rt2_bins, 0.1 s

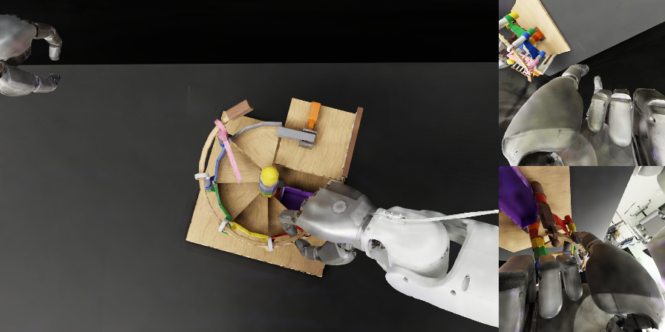R 326 -38 136, -18 35 -92, -87 -49 -2, 6, tips -43 -87 191, -41 -98 190, -26 -77 96, -8 -80 90, 10 -86 79. L 565 331 250, 3 -26 -96, 99 12 0, 23, tips -46 79 193, -44 109 193, -25 79 99, -6 81 93, 14 87 84. Camera 260 33 1030, 20 0 -98, 2 -100 0

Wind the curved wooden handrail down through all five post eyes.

0 129 127 128 128 128 132 255 128 128 128 128 128 128 128 128 128 128 128 128 128 128 128 128 128 128 128 128 128 189 128 128 128 128 128 128 128 128 128 128 128 128 128 128 128
